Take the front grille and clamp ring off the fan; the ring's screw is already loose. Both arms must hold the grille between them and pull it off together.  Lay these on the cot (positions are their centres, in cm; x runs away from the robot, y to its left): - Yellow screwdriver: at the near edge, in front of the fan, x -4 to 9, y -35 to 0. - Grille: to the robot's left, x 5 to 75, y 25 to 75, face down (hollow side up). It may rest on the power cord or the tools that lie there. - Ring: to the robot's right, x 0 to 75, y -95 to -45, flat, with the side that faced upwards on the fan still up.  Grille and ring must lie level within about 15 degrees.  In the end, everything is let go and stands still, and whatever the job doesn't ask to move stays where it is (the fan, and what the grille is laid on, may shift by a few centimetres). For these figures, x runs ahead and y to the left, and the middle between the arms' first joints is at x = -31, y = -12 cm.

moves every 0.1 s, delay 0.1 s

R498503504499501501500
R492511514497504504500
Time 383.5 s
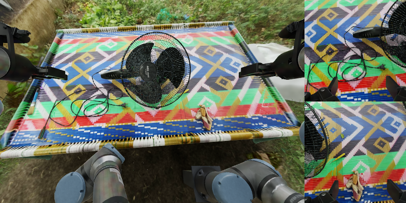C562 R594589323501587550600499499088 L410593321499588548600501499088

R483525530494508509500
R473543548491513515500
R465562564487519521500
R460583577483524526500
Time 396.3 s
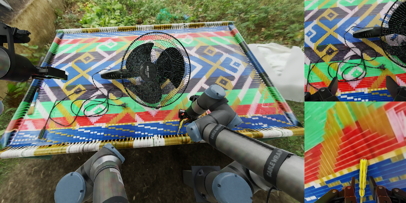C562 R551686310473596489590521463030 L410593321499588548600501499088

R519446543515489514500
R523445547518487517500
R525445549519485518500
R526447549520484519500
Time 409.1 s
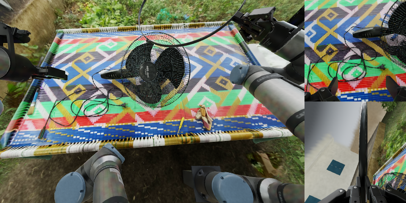C562 R580560368434493575526592531012 L410593321499588548600501499088

R613539525497516525490
R628548518498517527490
R603540511499514522490
R607546502500513522490
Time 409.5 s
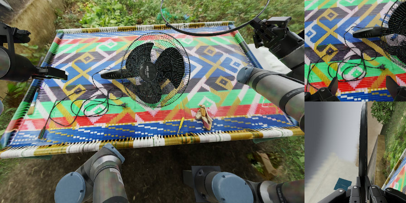C562 R606568375447484583510596525012 L410593321499588548600501499088

R605550493501512522490
R607554486502512522490
R601554480502511521490
R587549478502509518490
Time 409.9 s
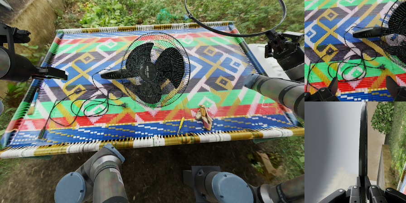C562 R631580375460475588495597525012 L410593321499588548600501499088

R565538481502506514490
R542526486502504509490
R524516491501502505490
R513509495
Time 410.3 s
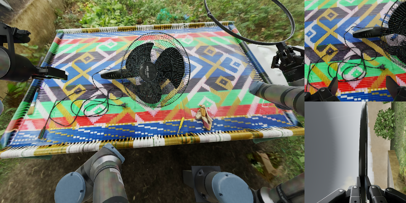C562 R649589371469469590485595527012 L410593321499588548600501499088

R506505498
R503503499
R502502500
hold
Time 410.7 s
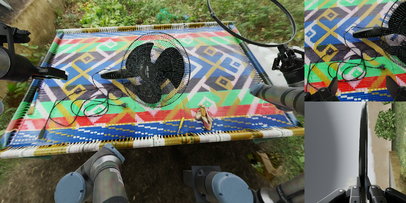C562 R651591370470468590483595528012 L410593321499588548600501499088

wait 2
R502505501499501500490
R505514504496502499490
R509529509492504498490
R514549513487506496490
R518569516482508494490
R520590517477509492490
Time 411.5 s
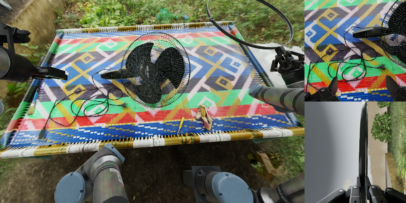C562 R653596372472474592486596523012 L410593321499588548600501499088

R520609515472508490490
R517625509468506488490
R512637501466504487490
R507609497473502490490
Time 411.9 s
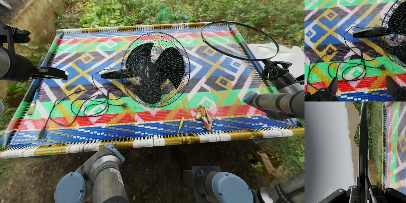C562 R658620376478497597495600502012 L410593321499588548600501499088

R501612489473499490490
R496614481473496490490
R491619473471494490490
R487619467471492490490
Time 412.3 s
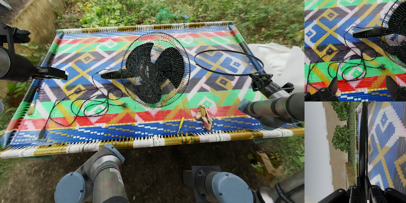C562 R659648374479522595504598479013 L410593321499588548600501499088

R484609464474491492490
R483592465478491493490
R485568471484492495490
R489544480489495497490
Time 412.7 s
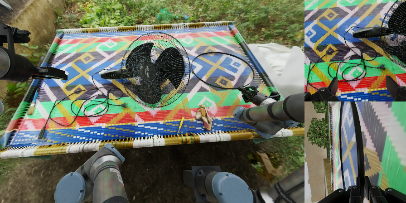C562 R656674366475543587513590459013 L410593321499588548600501499088

R493526487494497499490
R496514493496498499490
R498507496
R499504498
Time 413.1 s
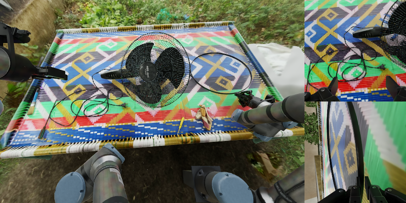C562 R654682363473550582516587453013 L410593321499588548600501499088

R500502499
hold
hold
hold
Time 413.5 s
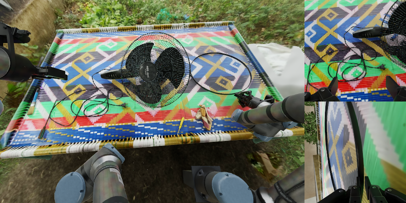C562 R654683362473551582517586452013 L410593321499588548600501499088

R500503500
R500507500499500500490
R500508499
R500509499
R500507500499500500514
R500505500499500500511
